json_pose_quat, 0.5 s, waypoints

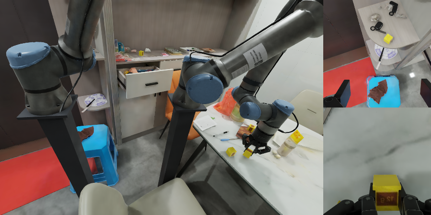R -210 -641 39, 1 1 -100, -83 -56 -1, 28. L 378 368 672, 50 0 -86, 2 -100 1, 87. Camera -565 -3 620, 79 -24 -57, -22 -97 11
{"right": {"position": [-0.210, -0.641, 0.039], "rotation": [0.005, -0.882, 0.471, -0.001], "gripper": 0.028}, "left": {"position": [0.378, 0.368, 0.672], "rotation": [0.002, 0.966, 0.009, 0.260], "gripper": 0.087}}

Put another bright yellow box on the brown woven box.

{"right": {"position": [-0.162, -0.676, 0.130], "rotation": [0.000, -0.885, 0.466, -0.002], "gripper": 0.000}}
